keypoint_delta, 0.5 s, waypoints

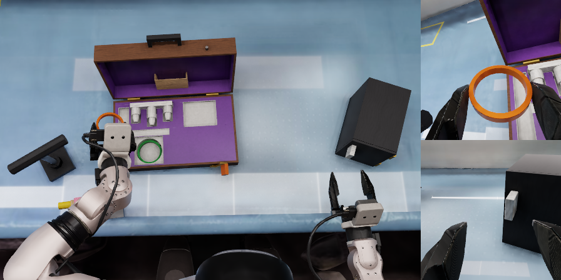R 293 843 152, -6 8 99, 100 0 6, 59. L -213 813 253, -24 47 85, 95 30 10, 57. Camera 940, 0 96 27, 100 0 0

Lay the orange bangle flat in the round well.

R500500500495500500504500500 L556551479457460509534500508
